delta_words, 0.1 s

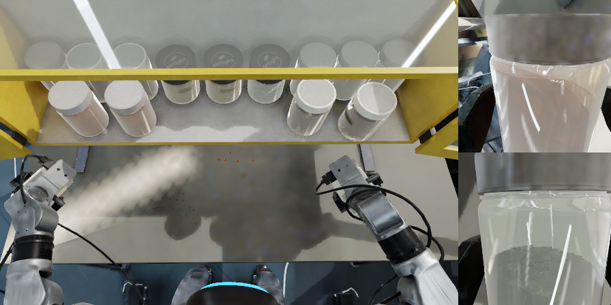R 304 717 232, 20 84 50, 81 -43 40, 79. L -457 714 228, -37 81 45, 64 58 -51, 79. Camera 805, 0 91 41, 100 0 0

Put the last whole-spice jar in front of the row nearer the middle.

R left 1 up 3 away 1 tipaway 1 tipleft 1 close 29 L left 1 up 8 away 3 tipaway 2 close 30
